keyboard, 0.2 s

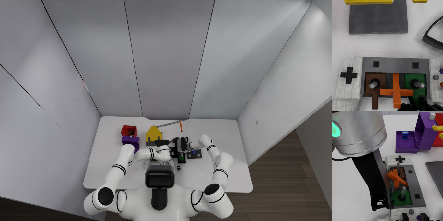R 52 1275 498, -67 74 3, 4 -1 100, 25. L 0 1292 453, 0 98 19, 100 0 4, 10. Camera 1337, 1 82 57, 100 -1 0

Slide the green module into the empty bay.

L> s3 x1
